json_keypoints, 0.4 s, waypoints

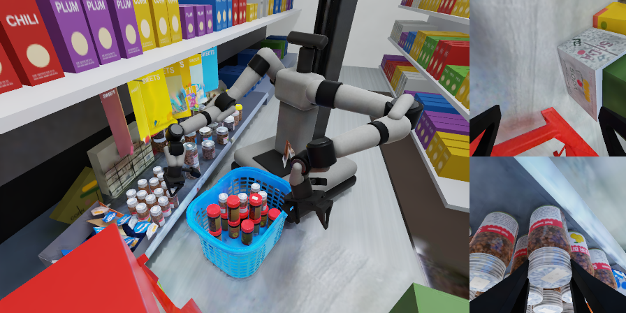R 597 -71 81, 26 -3 -96, 12 99 0, 35. L 341 422 210, -5 47 -88, -22 86 47, 89. Camera 781 687 761, -45 -69 -56, -84 55 0
{"right": {"points": [566.0, -66.7, 196.8, 594.2, -97.8, 81.1, 600.6, -43.6, 80.9]}, "left": {"points": [346.8, 365.2, 316.1, 328.5, 468.3, 236.0, 352.7, 374.8, 184.7]}}

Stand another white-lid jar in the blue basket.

{"right": {"points": [550.9, -49.7, 244.3, 568.9, -70.7, 127.1, 569.7, -50.8, 125.3]}, "left": {"points": [346.9, 365.4, 316.3, 328.7, 468.6, 236.3, 352.9, 375.0, 184.9]}}
